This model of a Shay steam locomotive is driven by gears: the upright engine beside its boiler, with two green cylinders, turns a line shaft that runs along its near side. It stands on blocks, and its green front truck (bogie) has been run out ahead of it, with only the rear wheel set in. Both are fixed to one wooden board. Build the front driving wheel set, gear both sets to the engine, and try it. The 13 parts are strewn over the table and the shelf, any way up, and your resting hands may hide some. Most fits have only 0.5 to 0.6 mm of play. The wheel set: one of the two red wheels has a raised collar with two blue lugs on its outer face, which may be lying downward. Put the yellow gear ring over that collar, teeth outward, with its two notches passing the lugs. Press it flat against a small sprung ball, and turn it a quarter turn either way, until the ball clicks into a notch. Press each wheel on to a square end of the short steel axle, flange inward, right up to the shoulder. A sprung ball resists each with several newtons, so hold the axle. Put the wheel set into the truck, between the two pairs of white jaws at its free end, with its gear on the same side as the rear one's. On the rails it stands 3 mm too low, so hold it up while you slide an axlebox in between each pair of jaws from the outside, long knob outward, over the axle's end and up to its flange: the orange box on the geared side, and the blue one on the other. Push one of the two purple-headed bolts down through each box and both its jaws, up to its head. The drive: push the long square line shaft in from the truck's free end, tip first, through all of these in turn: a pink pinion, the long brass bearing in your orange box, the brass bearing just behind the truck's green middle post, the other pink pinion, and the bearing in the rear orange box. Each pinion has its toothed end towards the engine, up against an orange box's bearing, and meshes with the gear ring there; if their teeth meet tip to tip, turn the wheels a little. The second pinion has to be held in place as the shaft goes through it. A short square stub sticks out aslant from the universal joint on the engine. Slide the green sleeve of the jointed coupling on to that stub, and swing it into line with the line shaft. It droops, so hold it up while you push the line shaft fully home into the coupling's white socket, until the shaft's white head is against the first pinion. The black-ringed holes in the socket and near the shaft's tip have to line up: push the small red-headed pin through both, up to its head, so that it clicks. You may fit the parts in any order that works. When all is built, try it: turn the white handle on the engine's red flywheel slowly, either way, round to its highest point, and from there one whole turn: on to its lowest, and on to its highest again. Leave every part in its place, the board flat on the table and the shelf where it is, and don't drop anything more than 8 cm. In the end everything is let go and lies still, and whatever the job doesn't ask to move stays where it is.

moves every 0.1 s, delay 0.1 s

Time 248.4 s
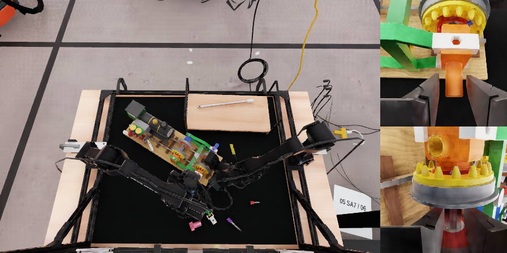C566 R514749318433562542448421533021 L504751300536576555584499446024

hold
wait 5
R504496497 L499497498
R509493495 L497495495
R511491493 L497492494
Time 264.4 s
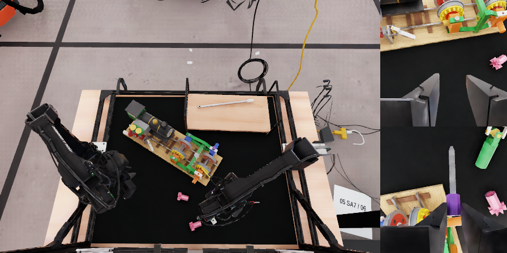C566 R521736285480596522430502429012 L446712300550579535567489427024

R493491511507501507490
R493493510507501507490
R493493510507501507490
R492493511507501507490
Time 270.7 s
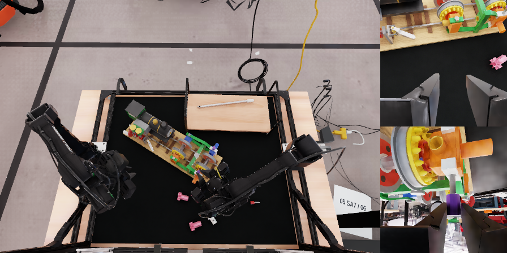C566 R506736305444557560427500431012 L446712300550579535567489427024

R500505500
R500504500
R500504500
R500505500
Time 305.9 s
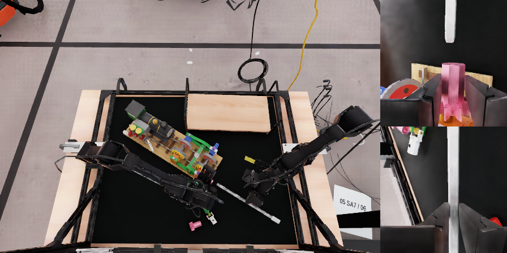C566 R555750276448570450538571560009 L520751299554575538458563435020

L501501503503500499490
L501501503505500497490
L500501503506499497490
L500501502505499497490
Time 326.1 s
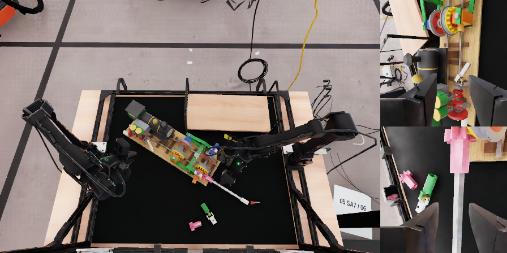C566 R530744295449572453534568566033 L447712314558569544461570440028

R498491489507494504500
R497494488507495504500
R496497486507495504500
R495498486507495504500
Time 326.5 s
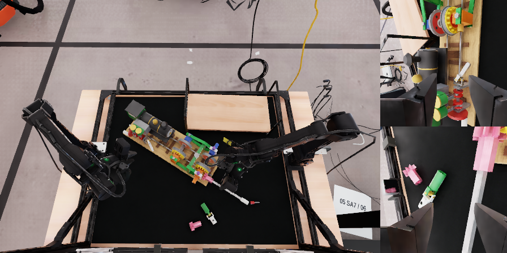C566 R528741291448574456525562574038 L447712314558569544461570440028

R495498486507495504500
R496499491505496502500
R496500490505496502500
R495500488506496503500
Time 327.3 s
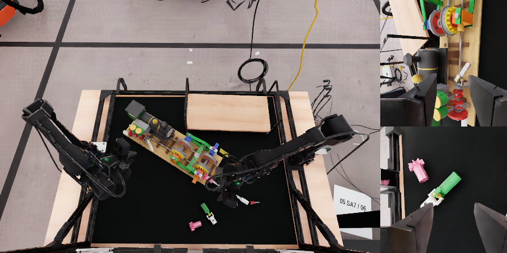C566 R524741280447576462508549587038 L447712314558569544461570440028

R495502489506496503500
R495503487507495503500
R495503486507495504500
R496503489506496503500
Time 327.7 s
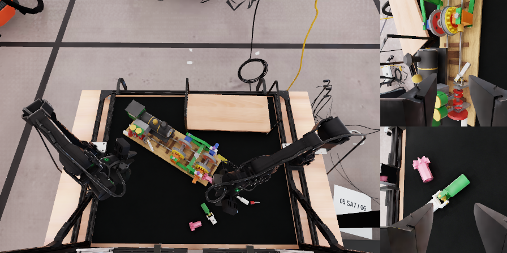C566 R523742276446577465501542591038 L447712314558569544461570440028

R496503490506496503500
R495503489506496503500
R495505487507495504500
R494504487507495504500
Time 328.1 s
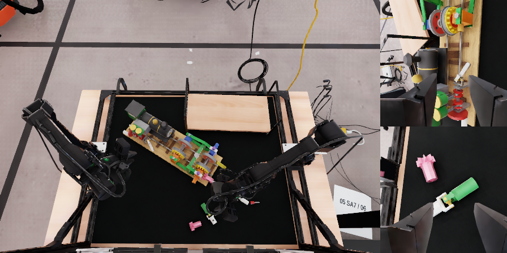C566 R521744271445577469494534594038 L447712314558569544461570440028

R496503492505497502500
R497503492505496503500
R497505491507495504500
R497506488508494504500
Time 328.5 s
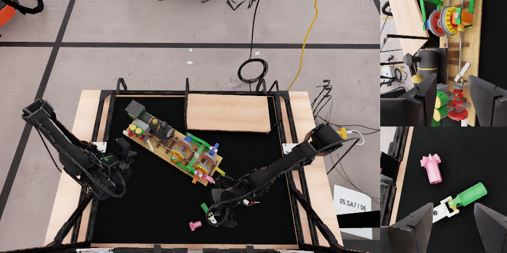C566 R519745268443577471488527596038 L447712314558569544461570440028

R497505489507495503500
R497505491507495503500
R498505492507495504500
R498505493507495504500
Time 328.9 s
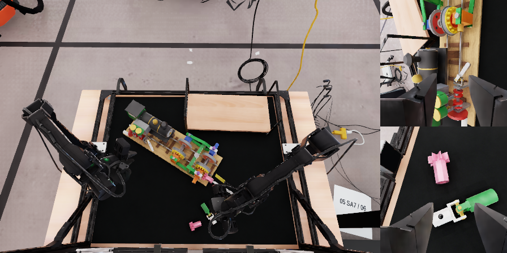C566 R518748264441577475478515596038 L447712314558569544461570440028

R498505493506496503500
R499504493505496502500
R498504496504497502500
R498504497503498502500
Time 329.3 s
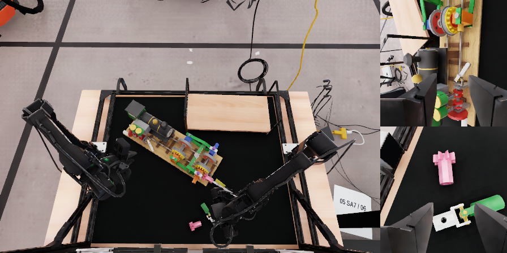C566 R518749261440577477472507596038 L447712314558569544461570440028

R498504497
R498503497501499501500
R497503498502499501500
R497503498
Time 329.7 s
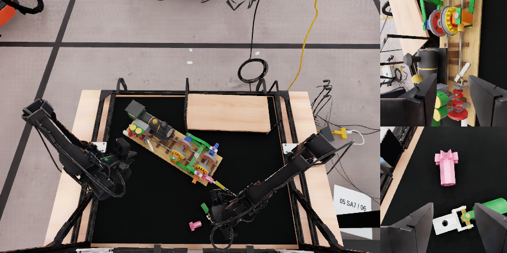C566 R517751261439576478471505596038 L447712314558569544461570440028

R498504498502498501500
R498504498
R497504498
R498504498501499501500
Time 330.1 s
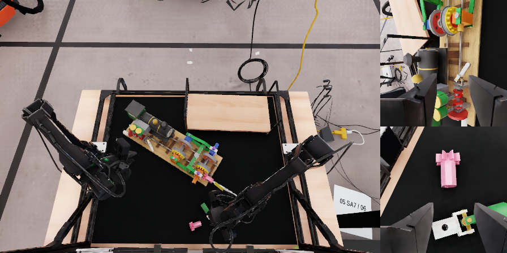C566 R516753260439576479469502595038 L447712314558569544461570440028

R498504498502499501500
R498503498
R497503498502499500500
R499502499
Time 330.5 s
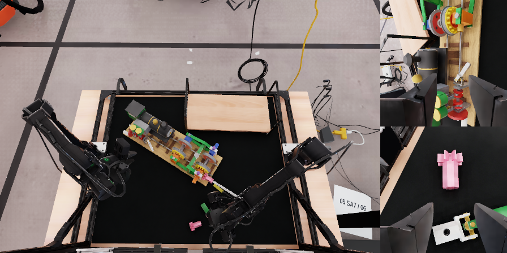C566 R515754259438576479468500595038 L447712314558569544461570440028

hold
hold
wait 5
R494502498
R489504496
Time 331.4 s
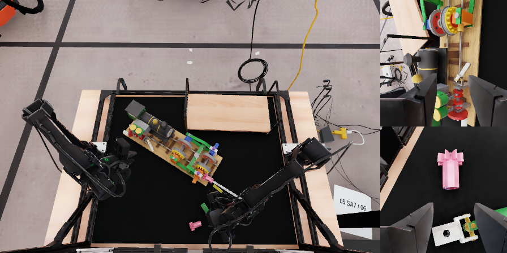C566 R514754259438576480468499595038 L447712314558569544461570440028

R487504495
R488503496
R490506495499500501500
R489507495
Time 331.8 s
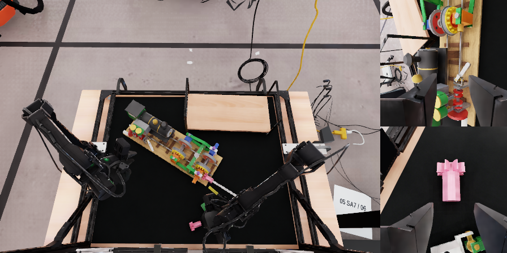C566 R509756257438576480468499595038 L447712314558569544461570440028

R487507495
R490505496
R491506497
R492508497
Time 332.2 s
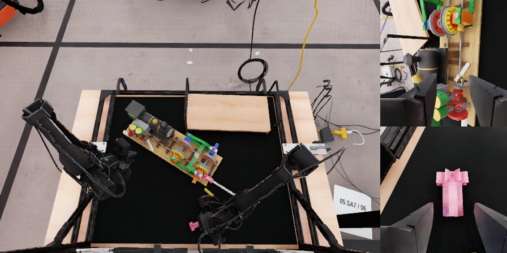C566 R506759256438576480468499595038 L447712314558569544461570440028

R492507497
R496504498
R499501499
R500500499500500500471
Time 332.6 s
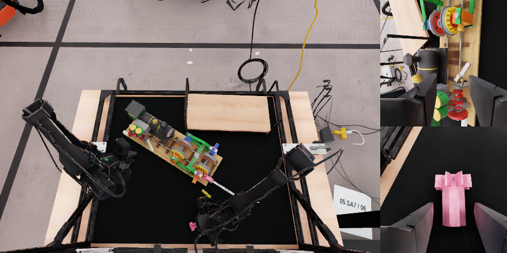C566 R504761255438576480468499595038 L447712314558569544461570440028

R499500500500500500471
R499499499500500500482
R500500499500499500491
R499499499500500500491
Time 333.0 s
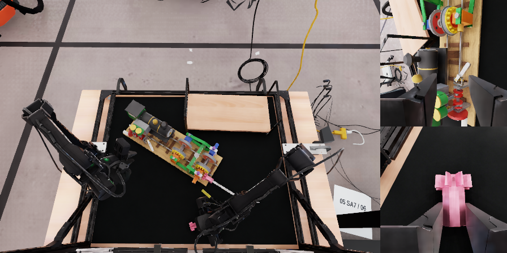C566 R504761255438576480468499595020 L447712314558569544461570440028

R500501500500500500491
hold
hold
hold
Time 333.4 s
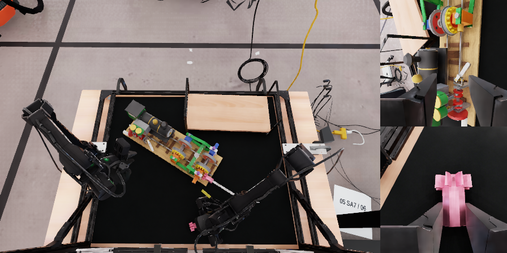C566 R504761255438575479468499595020 L447712314558569544461570440028

hold
R500493500
R501488500
R500484499
R500490500
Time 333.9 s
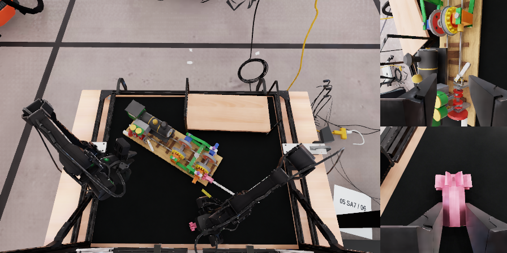C566 R504759255438576480468499595020 L447712314558569544461570440028

R500489500
R500487499
R500485499
R499488500
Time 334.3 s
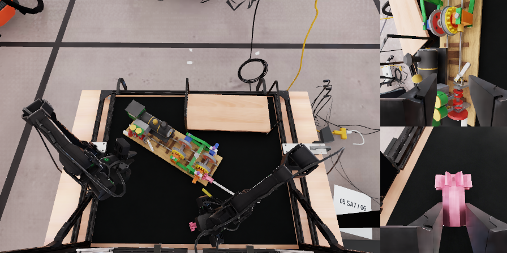C566 R504754255438576480468499595020 L447712314558569544461570440028

R500495500
hold
hold
hold
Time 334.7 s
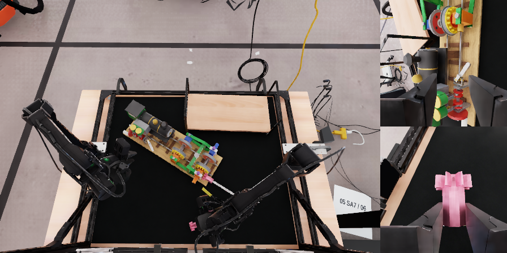C566 R504752255438576480468499595020 L447712314558569544461570440028

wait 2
R496500503500502500490
R490498507500505500490
R488498509499506499490
R488498509500506499490
R489499510500506500490
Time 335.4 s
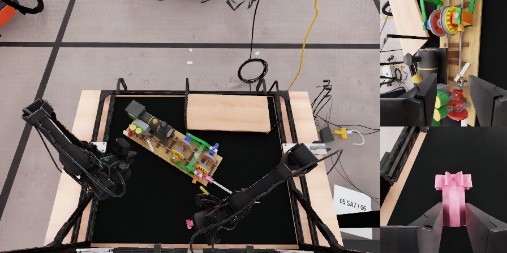C566 R500751258437576483474500597020 L447712314558569544461570440028

R489499509500506500490
R488498509500506500490
R487498510500506500490
R488498510500506500490
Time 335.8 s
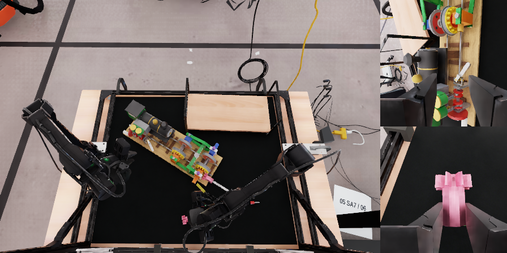C566 R495751262436576489482499598020 L447712314558569544461570440028

R492500507500504499490
R492499507500505499490
R492500507500505500490
R491499507500505500490
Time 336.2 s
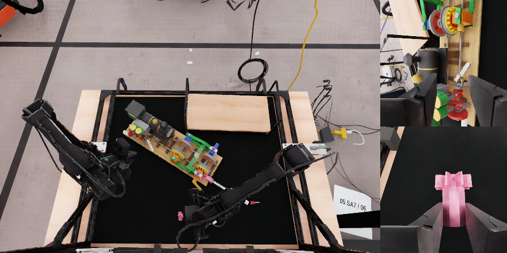C566 R492750264436576492487499599020 L447712314558569544461570440028

R491500507500504500490
R492499506500504500490
R493500506499504500490
R494500506499503500490
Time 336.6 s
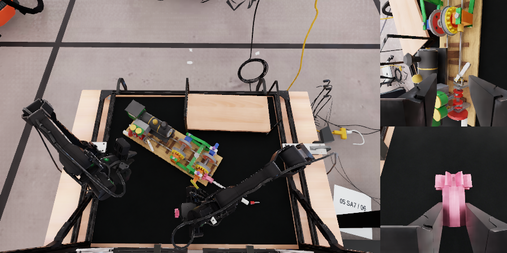C566 R489750267436576496493499600020 L447712314558569544461570440028

R495501505500503500490
R496499503
R496501503
R497503503500502500490
